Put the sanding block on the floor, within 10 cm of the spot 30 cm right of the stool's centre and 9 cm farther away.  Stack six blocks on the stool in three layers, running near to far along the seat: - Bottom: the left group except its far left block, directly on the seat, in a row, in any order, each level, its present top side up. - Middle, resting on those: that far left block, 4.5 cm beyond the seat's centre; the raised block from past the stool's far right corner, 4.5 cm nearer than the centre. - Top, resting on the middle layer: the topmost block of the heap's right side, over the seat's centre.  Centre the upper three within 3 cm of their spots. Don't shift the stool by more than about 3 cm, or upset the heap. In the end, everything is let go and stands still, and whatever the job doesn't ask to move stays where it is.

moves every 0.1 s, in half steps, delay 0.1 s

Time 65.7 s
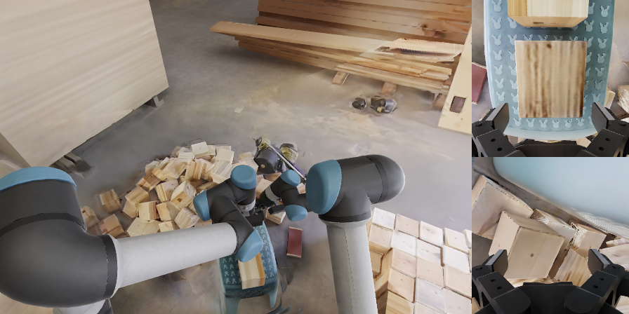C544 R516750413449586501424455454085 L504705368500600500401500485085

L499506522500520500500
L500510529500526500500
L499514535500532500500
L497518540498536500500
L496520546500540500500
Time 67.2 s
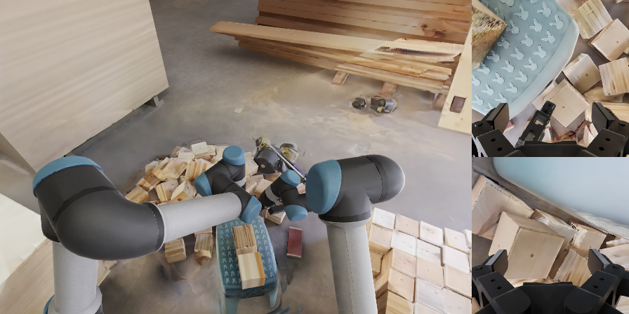C544 R516751412449586501424455454085 L499713399502600500429502570085

L482530545500540500500
L483528539500536500500
L485526533500530500500
L488522528498524500500
L489520520498518500500
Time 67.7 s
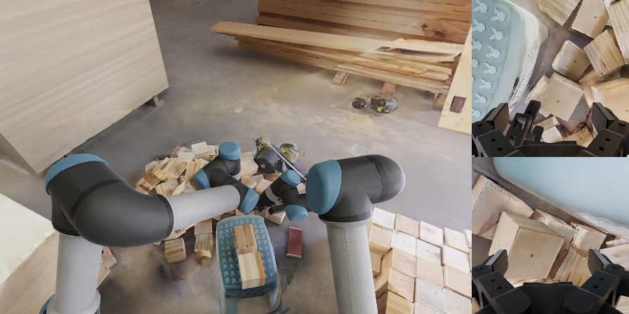C544 R516751412449586501424455454085 L496717408503600500452501588085

L494516511498512500500
L498512502
L500510498
L500510498
L500510498
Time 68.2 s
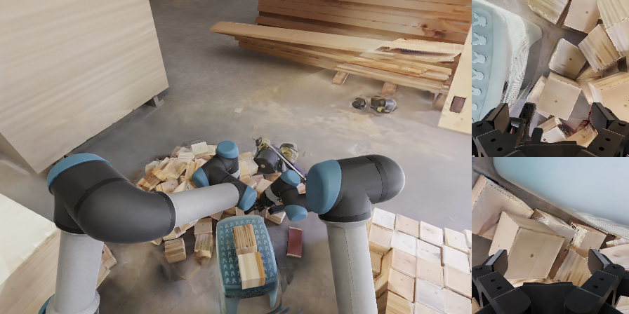C544 R516751412449586501424455454085 L495718411503600500458501591085

L500510498
L500506498
hold
hold
hold
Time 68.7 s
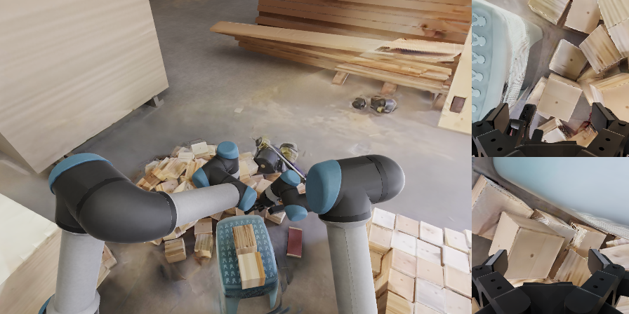C544 R516751412449586501424455454085 L495719411503600499458502591085

L500504500
L503508505500506500500
L506516510500516500500
L509524516500526500500
L510532521500532500500
L511538525500538500500
L513544527502544500500
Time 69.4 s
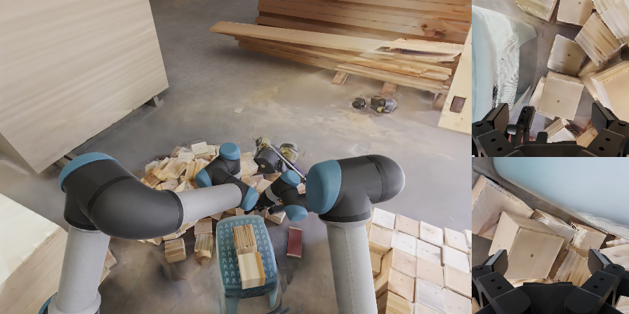C544 R516751412449586501424455454085 L496724413503600499474502596085

L514550530502550498500
L514556532500552498500
L512560531500554498500
L512562531500556500500
L510564529500558498500
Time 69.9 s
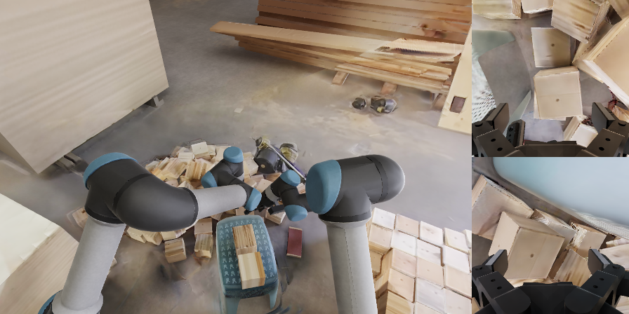C544 R516751412449586501424455454085 L500736420503600498513501599085

L510564531500556498500
L508564528500554498500
L507562526502552500500
L506558522500548500500
L502554519500544498500
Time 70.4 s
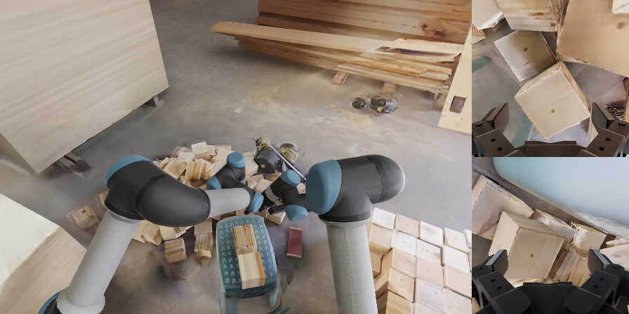C544 R516751412449586501424455454085 L502750426503600497553501585085

L502546517500538498500
L501538515502532498500
L500528510502522500500
L498518508500512500500
L497508503
